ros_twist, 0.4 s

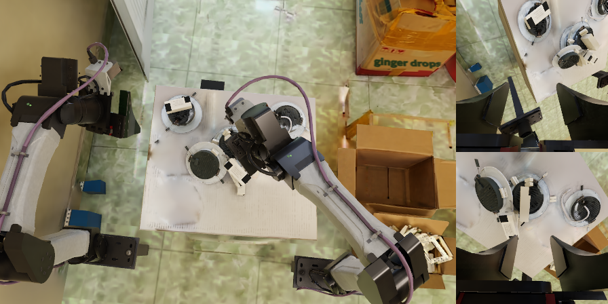R 272 -70 144, 37 35 -86, 72 -70 3, 60. L 294 251 185, 39 -42 -82, -24 -91 35, 86. Camera 31 -28 1037, 25 3 -97, 11 -99 0

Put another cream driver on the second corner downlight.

right_twist: {linear: {x: -0.080, y: 0.062, z: 0.008}, angular: {x: 0.08, y: -0.16, z: 0.18}}
right_gripper: {position: 0.052}
left_twist: {linear: {x: 0.000, y: 0.000, z: 0.000}, angular: {x: 0.00, y: 0.00, z: 0.00}}
left_gripper: {position: 0.087}
